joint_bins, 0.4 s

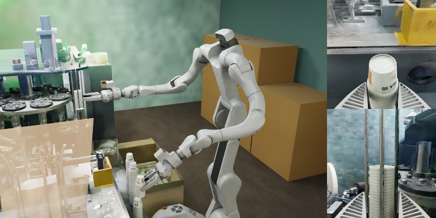R joints -58 -31 -6 -79 27 0 4, 662 -364 495, 100 7 -1, 7 -100 7, 53. L joints 84 41 11 -102 -47 23 17, 451 333 219, 82 0 -58, 0 -100 1, 49. Base. Camera 756 1666 1132, -28 -90 -34, -95 30 0

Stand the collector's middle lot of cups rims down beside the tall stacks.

131 129 127 132 127 129 129 112 122 125 132 131 129 130 130 99 128 128 128
